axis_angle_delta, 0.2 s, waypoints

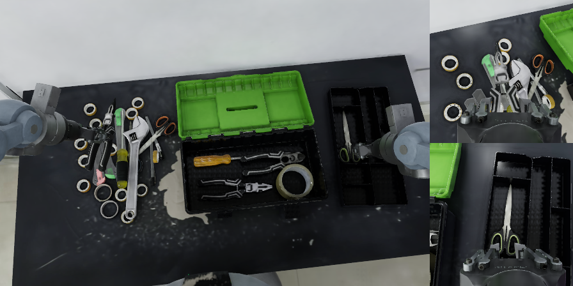R 380 -436 72, 25 0 -97, 2 -100 0, 26. L 486 245 97, 20 -33 -92, -38 -89 24, 48. Camera 145 -18 1014, 30 -3 -95, -11 -99 0

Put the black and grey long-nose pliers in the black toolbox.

right position: 0.0 0.0 0.0; rotation: 0.23 -0.73 -0.64 0.1; gripper: 2.6
left position: -1.6 -3.2 0.9; rotation: 0.06 -0.16 -0.99 6.5; gripper: 0.5
